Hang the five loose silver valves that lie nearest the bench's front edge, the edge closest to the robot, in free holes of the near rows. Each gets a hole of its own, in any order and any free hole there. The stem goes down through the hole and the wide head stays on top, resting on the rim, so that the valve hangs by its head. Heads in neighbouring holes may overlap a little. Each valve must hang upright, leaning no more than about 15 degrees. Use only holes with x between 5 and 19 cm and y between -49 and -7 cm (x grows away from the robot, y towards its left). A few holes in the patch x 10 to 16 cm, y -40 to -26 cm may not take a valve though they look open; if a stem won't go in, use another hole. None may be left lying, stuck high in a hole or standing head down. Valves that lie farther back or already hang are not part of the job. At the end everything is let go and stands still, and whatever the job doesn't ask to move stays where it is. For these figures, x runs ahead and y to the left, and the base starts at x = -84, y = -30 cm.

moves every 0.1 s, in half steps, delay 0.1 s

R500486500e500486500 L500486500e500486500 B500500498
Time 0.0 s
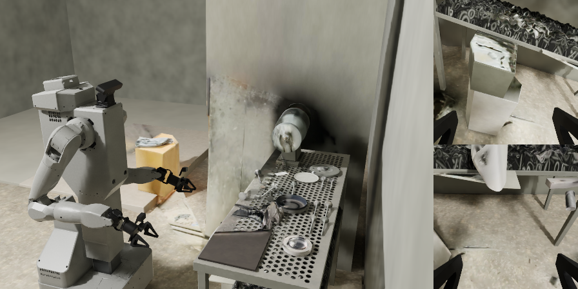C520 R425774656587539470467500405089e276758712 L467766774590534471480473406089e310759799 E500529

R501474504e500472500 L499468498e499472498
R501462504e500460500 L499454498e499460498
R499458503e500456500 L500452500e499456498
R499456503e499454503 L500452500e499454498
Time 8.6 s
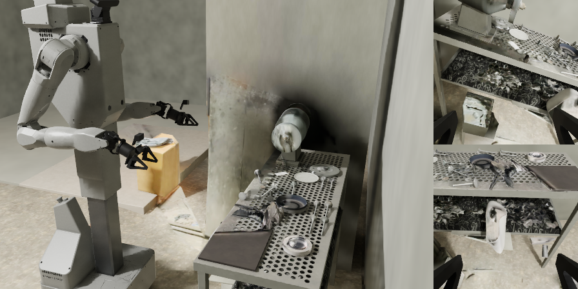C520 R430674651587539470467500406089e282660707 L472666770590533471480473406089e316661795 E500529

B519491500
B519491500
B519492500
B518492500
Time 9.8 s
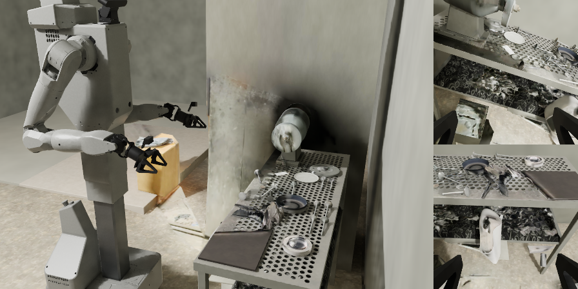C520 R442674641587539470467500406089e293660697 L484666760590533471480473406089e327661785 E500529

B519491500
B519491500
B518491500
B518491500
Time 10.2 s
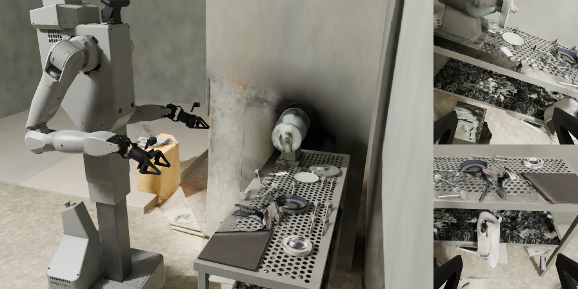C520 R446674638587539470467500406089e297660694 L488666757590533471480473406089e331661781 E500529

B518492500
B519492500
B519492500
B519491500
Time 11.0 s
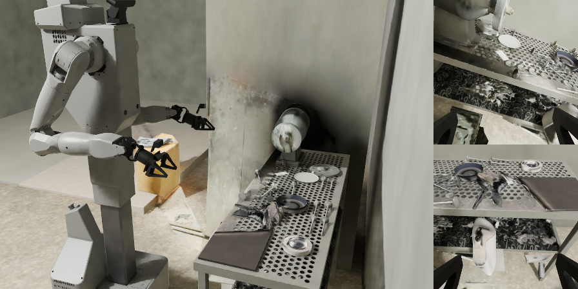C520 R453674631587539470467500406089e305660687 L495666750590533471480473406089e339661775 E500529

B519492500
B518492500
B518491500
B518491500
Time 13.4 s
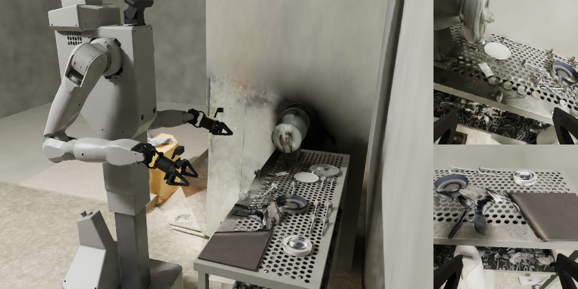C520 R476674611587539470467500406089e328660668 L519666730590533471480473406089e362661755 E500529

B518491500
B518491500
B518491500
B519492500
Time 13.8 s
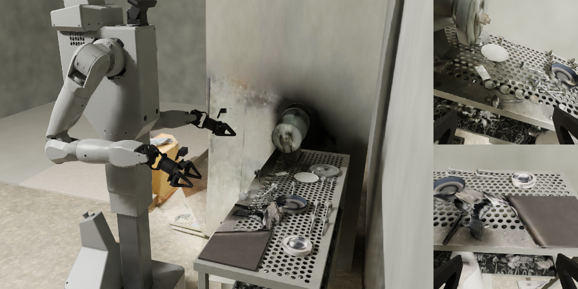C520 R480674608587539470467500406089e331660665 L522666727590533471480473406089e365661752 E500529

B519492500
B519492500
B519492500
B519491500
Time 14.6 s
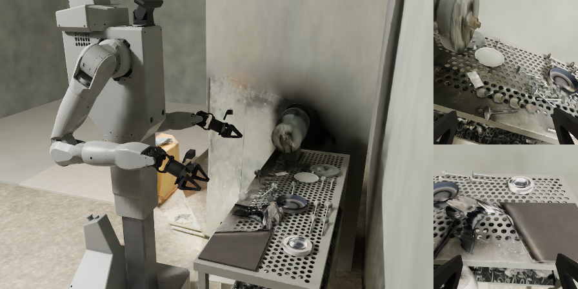C520 R488674601587539470467500406089e340660658 L530666720590533471480473406089e373661745 E500529

B518492500
B519492500
B519491500
B514493500
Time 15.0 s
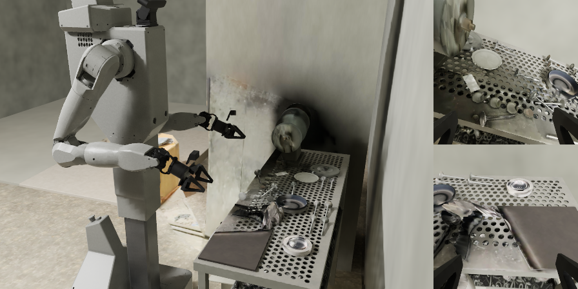C520 R491674599587539470467500406089e343660655 L533666717590533471480473406089e377661742 E500529

B510495500
B505497500
hold
hold
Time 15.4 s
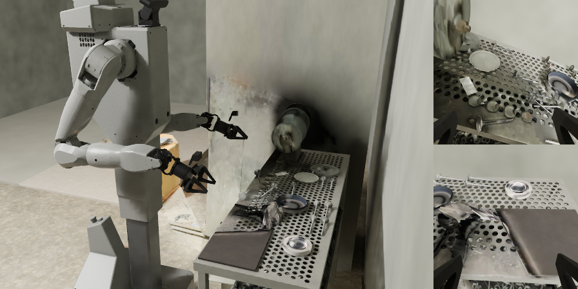C520 R493674597587539470467500406089e345660653 L535666715590533471480473406089e379661740 E500534

E500615
E501615
E501570
E500515
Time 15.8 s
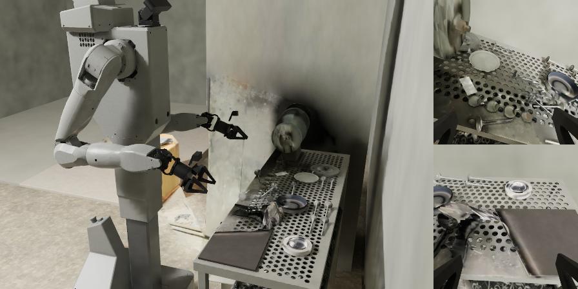C520 R493674597587539470467500406089e345660653 L535666715590533471480473406089e379661740 E500549

hold
hold
L505506503508514504464
L512516505516528505464
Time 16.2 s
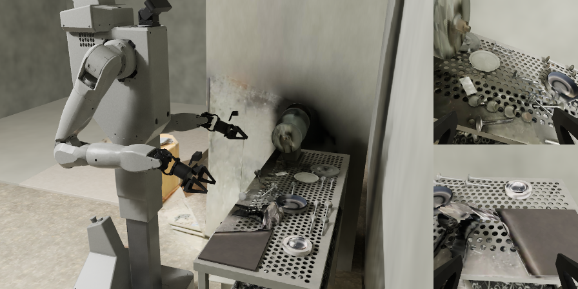C520 R493674597587539470467500406089e345660653 L535667715589534470479473406082e380661742 E500552

L519518513523534505479e560512634
L522518516525532505500e567506636
L518518509523538507500e573498634
L520522510526540508500e582492635
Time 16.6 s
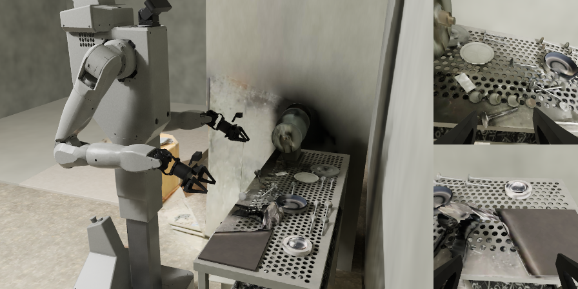C520 R493674597587539470467500406089e345660653 L537671716580543457460483410052e389663762 E500552

L521522512526542508500e591484637
L523524512528544508500e597476637
L523524513528544508500e605468636
L524526515530546509500e611458636
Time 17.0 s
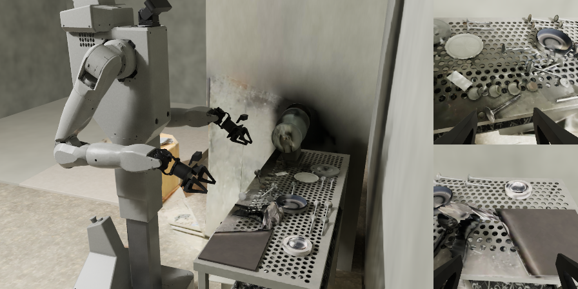C520 R493674597587539470467500406089e345660653 L540675717567552447442492419052e402661780 E500552

L525526517530548509500e619448634
L525526519530548509500e627440631
L526528521532550508500e633430625
L526530523535550510500e639422619
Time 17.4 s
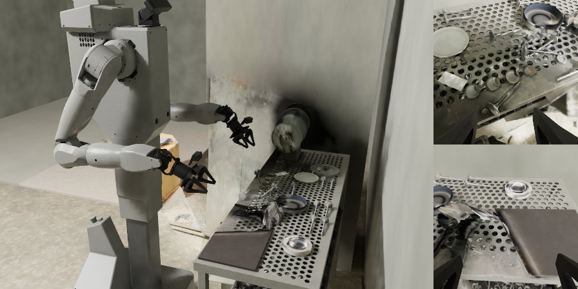C520 R493674597587539470467500406089e345660653 L542679718554560441428497431052e414656795 E500552

L530530526535552510500e645416609
L532528527535552510500e648410599
L535528531537552509500e647408585
L536526533536552507500e647408570
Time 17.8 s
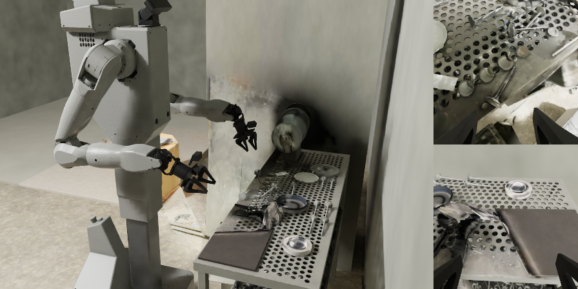C520 R493674597587539470467500406089e345660653 L543684718536570439414500449052e431648808 E500552

L538526534536550507500e639414552
L541524535533548506500e631424533
L543526528531546505500e620436514
L541530522531546505500e610450496
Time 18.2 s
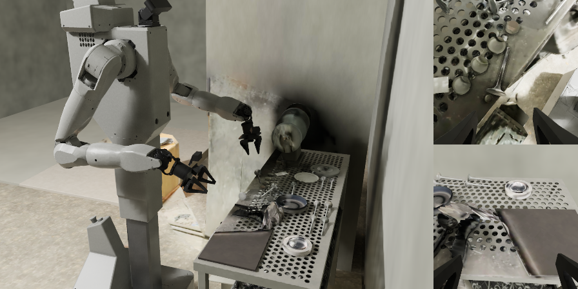C520 R493674597587539470467500406089e345660653 L546691720514582445403501477052e451637814 E500552

L533530512524534503500e584470485
L529528505517524501500e559484481
L525518500510512499500e536496482
L520508496
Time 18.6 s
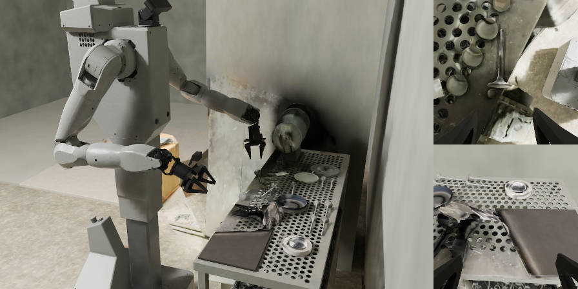C520 R493674597587539470467500406089e345660653 L549697721504588452400500492052e461634813 E500552

L508506493500502500500
L503510491
L504512492502504499500
L504510492
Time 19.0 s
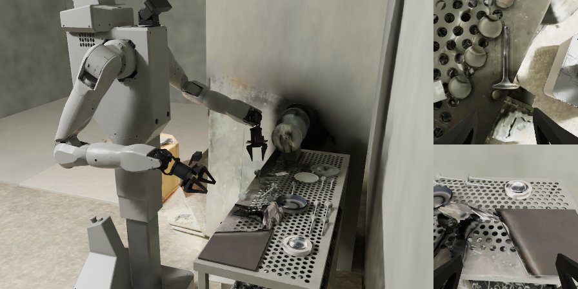C520 R493674597587539470467500406089e345660653 L550699721503588453400500493052e463635811 E500552

L504506492
L503500495
hold
hold
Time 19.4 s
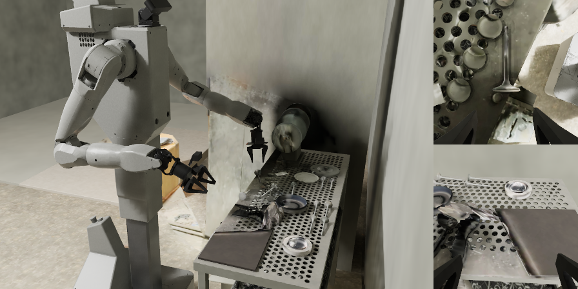C520 R493674597587539470467500406089e345660653 L551701720503588453400500494052e464636810 E500552

hold
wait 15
L499518492
L498540482501500502500
L496546476
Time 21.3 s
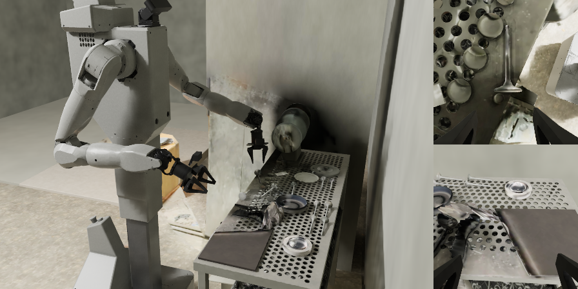C520 R493674597587539470467500406089e345660653 L551703719503589454400501495052e464636809 E500552

L498536473
L504528480
L506526485
L505518490
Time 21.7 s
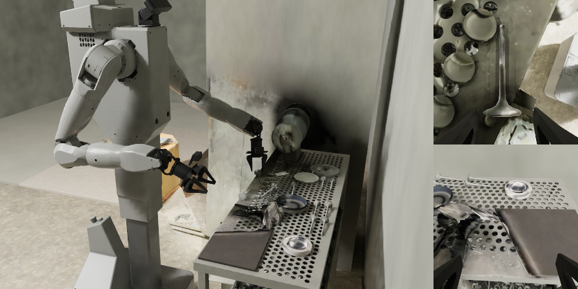C520 R493674597587539470467500406089e345660653 L551712715502589454400500495052e464641804 E500552

L501512489
L502502493
L504496499
L503496501499498498460
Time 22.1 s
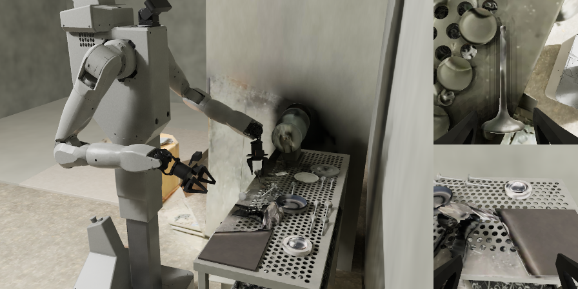C520 R493674597587539470467500406089e345660653 L550714713502589454400499495052e464642802 E500552

L503496501500498500460
L500498500500500500463
L500496500500500500466
L500496500500500500466
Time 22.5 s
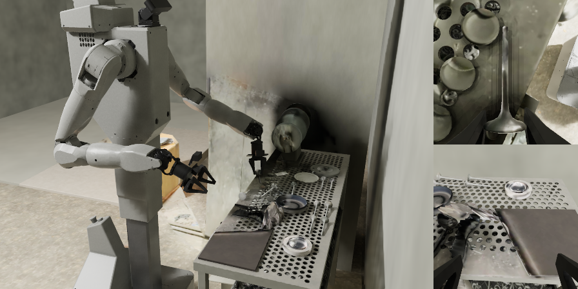C520 R493674597587539470467500406089e345660653 L551714713502589454400500495036e465642802 E500552

L500496500500500500466
L501456502505508496490
L499416503510516491490
L508390498513522483490
L521390500515524481490
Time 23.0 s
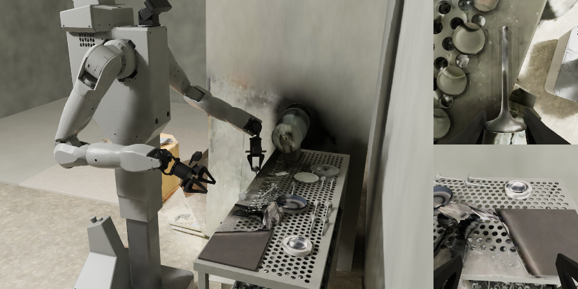C520 R493674597587539470467500406089e345660653 L548706712501590457400502503036e467639804 E500552

L518416490517528480490
L513438477517530480490
L514456470517530480490
L514460464515532482490
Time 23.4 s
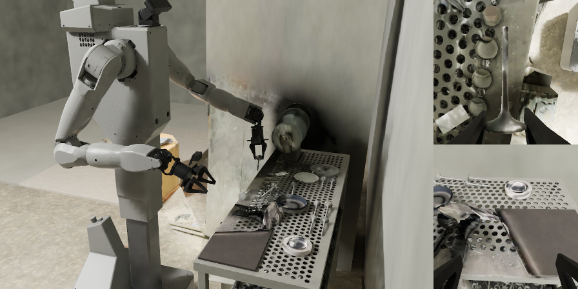C520 R493674597587539470467500406089e345660653 L551693711506595468404514523036e474631807 E500552

L518466465517532480490
L518468458515530481490
L515474455515530481490
L512480454515530481490
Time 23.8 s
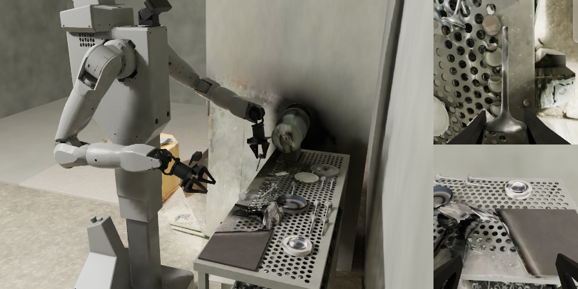C520 R493674597587539470467500406089e345660653 L553689705512597479413521545036e482629803 E500552

L513480456515532481490
L513482456515532482490
L515480455515530482490
L514480453515530481490
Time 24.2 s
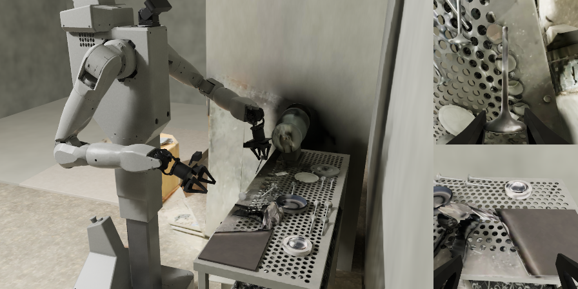C520 R493674597587539470467500406089e345660653 L555688696521597488431524568036e488628796 E500552

L513482456515530481490
L514484458515530482490
L514484458517530482490
L515482455517532482490
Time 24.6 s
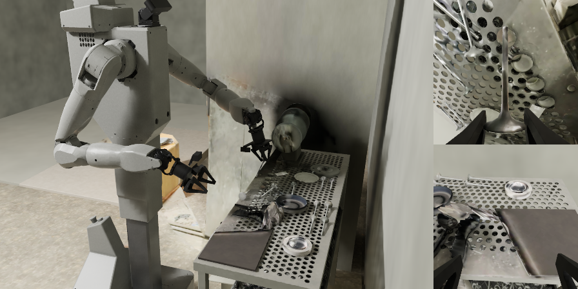C520 R493674597587539470467500406089e345660653 L556687689530595493448522582036e493628791 E500552

L513484456515532482490
L513484456515530482490e518498465
L514484458517530482490
L511488456515530482490
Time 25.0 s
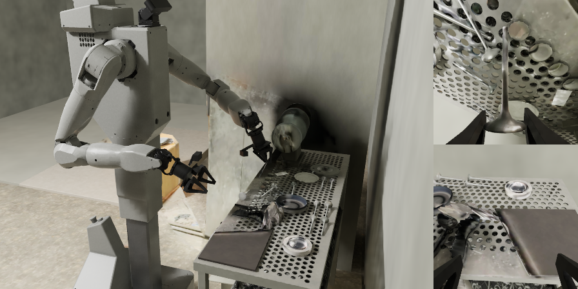C520 R493674597587539470467500406089e345660653 L559685681542591498473515595036e498628783 E500552

L509486457515530482490
L514484460517530480490
L514490458517530480490
L509494457513528483490
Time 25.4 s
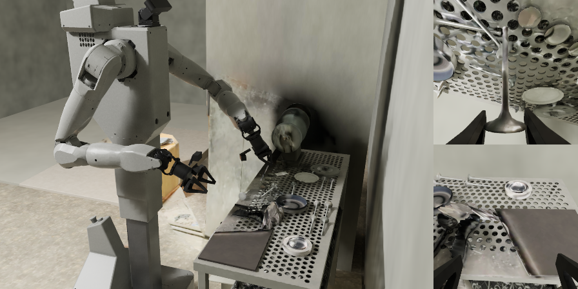C520 R493674597587539470467500406089e345660653 L560685674551586499493506600036e501627779 E500552

L503496472510518491490
L502502487504508494490
L501508496
L499510498
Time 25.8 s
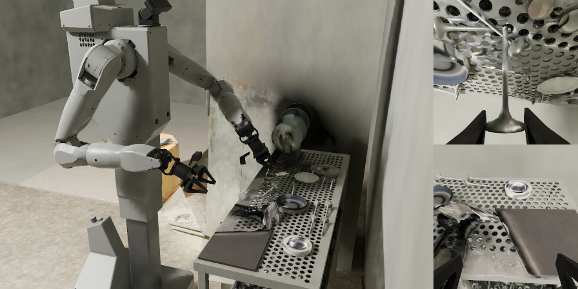C520 R493674597587539470467500406089e345660653 L561686670557582497504500600036e502627775 E500552

L494514496502504499490
L496512493
L494514496
L495512497
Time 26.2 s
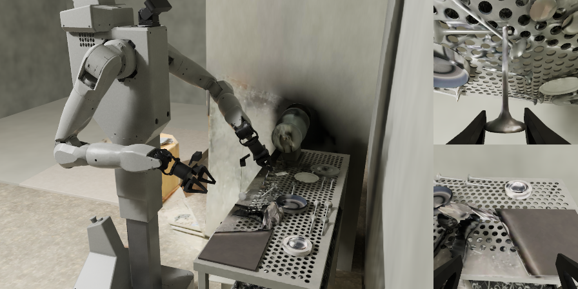C520 R493674597587539470467500406089e345660653 L560688669557582497506500600036e502627775 E500552

L495508497
L497502499
hold
hold
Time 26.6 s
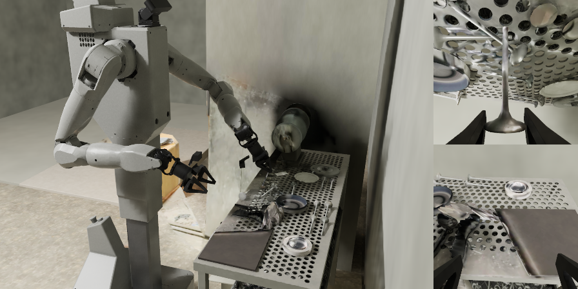C520 R493674597587539470467500406089e345660653 L560689669557582497506499600036e502628774 E500552

hold
L496504499499502498507
L493508498
L492512501
L492512501
L493510498
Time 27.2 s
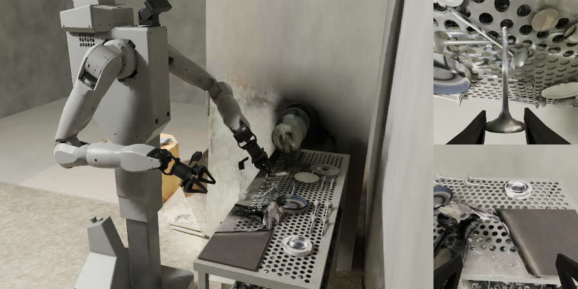C520 R493674597587539470467500406089e345660653 L559691669558582496507499600036e501629774 E500552

L493508498
L493510498
L493510498
L493510498
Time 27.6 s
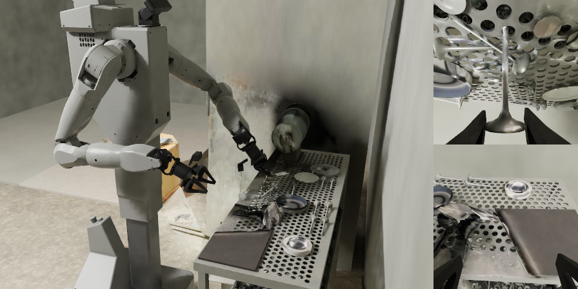C520 R493674597587539470467500406089e345660653 L558693668558582496507500600036e501629774 E500552

L491512499
L494512500
L494510502
L494510502
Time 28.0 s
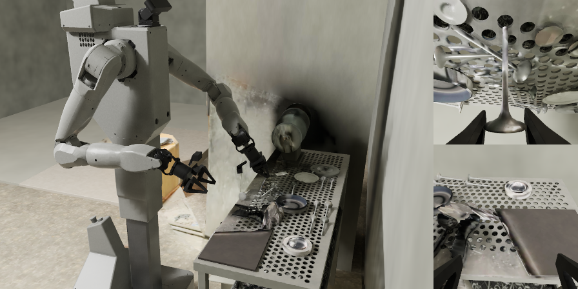C520 R493674597587539470467500406089e345660653 L557696668558582496507500600036e500630774 E500552

L494510500
L494510500
L492512501501500502500
L494512500
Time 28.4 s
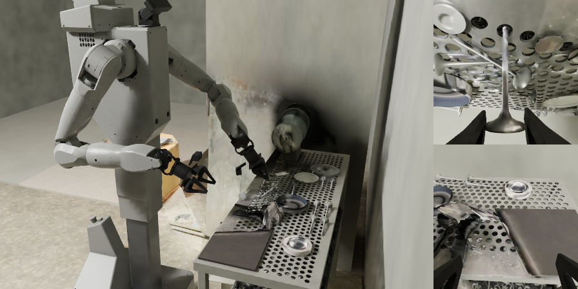C520 R493674597587539470467500406089e345660653 L556698668557582497507499600036e499631773 E500552

L494510502501500504500
L490510501500500506500
L487508500501500510500
L484512501502500514500
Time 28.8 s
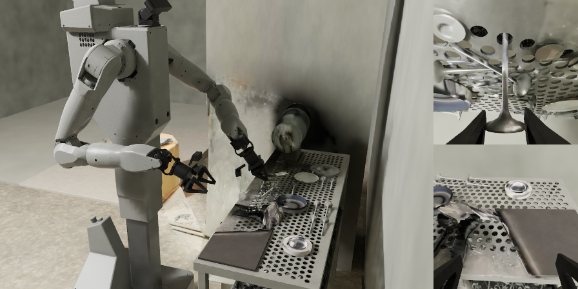C520 R493674597587539470467500406089e345660653 L555700668556583496507500600036e499632773 E500552

L482514502502500514500
L480514502502500514500
L478514503501500516500
L478514503502500518500
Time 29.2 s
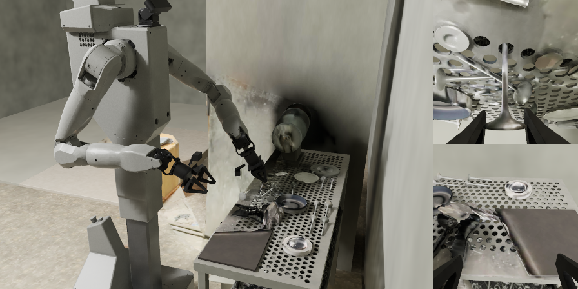C520 R493674597587539470467500406089e345660653 L554701668550587497506500600036e499632773 E500552

L478514505501500516500
L476516504503500516500
L478514503503500516500
L484508501502500512500
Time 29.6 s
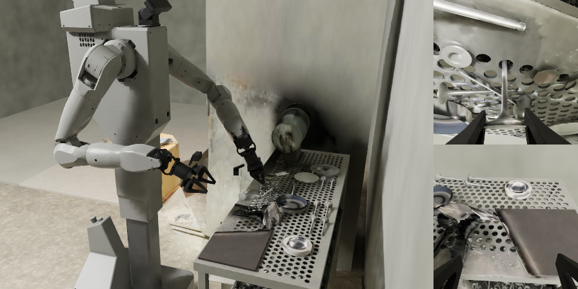C520 R493674597587539470467500406089e345660653 L551704669541591497506500600036e499632772 E500552

L486508502501500510500
L484512503502500512500
L484514503502500514500
L482514504502502514500
